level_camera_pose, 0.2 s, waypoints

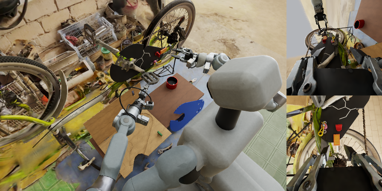R 185 834 866, -94 3 34, -3 -100 1, 47. L 24 876 622, 37 21 90, -17 97 -16, 79. Camera 1436, 0 84 55, 100 0 0
R546709467406503534497400501047 L506719405537521590483597484079

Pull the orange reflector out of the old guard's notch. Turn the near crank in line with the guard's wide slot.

R545708467406500534500400500048 L506719405537521590483597484080
